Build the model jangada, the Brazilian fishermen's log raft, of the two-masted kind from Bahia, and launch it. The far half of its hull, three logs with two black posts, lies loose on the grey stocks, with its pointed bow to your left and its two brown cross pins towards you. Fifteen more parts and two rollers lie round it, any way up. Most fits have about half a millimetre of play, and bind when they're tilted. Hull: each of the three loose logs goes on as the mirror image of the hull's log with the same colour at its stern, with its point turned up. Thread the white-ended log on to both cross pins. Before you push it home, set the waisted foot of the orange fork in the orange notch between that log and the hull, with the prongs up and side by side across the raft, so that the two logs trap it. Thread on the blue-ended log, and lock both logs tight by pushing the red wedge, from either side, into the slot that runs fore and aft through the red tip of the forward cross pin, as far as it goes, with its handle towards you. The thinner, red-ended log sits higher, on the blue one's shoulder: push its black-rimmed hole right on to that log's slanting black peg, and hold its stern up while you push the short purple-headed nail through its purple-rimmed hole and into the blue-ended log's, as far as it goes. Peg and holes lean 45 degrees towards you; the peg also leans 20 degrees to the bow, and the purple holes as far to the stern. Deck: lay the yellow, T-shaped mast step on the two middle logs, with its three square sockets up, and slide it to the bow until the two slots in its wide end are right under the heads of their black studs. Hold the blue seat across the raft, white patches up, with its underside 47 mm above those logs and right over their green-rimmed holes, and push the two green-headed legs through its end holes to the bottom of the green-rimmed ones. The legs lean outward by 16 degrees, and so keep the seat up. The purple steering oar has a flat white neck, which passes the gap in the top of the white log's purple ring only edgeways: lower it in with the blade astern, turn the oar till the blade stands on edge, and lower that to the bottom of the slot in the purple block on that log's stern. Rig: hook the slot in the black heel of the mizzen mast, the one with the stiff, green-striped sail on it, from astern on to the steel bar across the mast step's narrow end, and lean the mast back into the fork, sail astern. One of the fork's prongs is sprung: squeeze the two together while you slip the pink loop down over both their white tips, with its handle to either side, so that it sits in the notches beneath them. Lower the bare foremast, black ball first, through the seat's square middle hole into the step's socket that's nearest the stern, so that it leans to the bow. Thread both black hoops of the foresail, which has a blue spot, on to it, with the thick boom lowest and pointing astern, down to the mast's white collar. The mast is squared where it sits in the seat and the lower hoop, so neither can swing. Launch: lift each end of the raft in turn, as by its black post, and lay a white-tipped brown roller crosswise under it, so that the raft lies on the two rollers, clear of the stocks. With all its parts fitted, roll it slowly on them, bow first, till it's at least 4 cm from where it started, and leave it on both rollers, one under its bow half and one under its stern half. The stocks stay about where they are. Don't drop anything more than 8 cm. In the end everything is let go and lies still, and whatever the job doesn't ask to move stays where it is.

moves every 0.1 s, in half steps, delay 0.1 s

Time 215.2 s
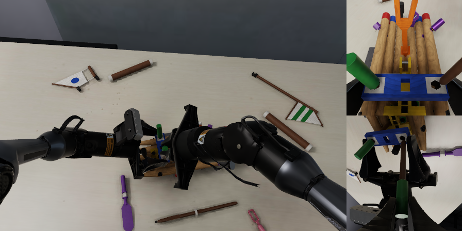C557 R494635316446580528485524404012 L491661332585549517520500402083

R502502504
hold
hold
hold
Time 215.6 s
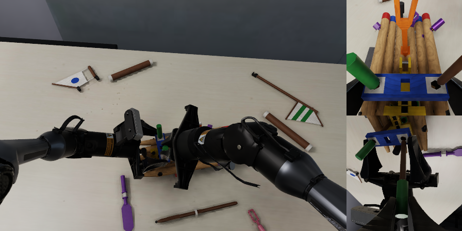C557 R494635317446579529484524404012 L491661332585549517520500402083

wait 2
R500502500
R500506502
R500508502
R500506502
R500510502
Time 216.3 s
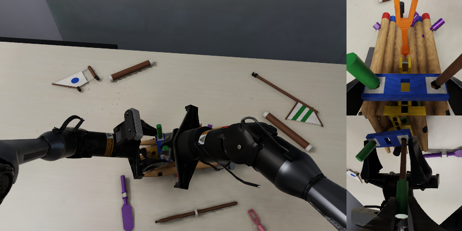C557 R494636317446579529484524404012 L491661332585549517520500402083

R500512502
R500514504
R498516504
R498512502
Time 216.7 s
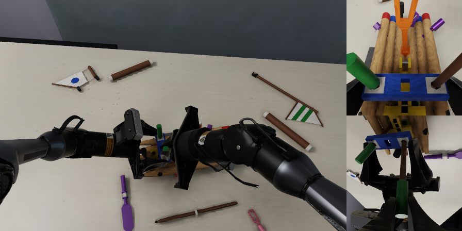C557 R494637317446579529484524404012 L491661332585549517520500402083

R500508502
hold
hold
hold
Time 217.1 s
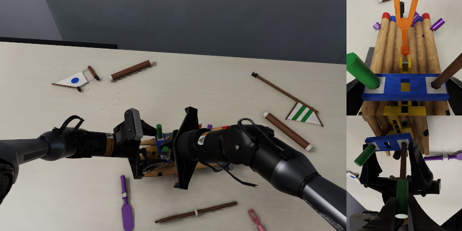C557 R494638318446579529484524404012 L491661332585549517520500402083

R500508500
R500514502
R500518504
R500514504
R500514504
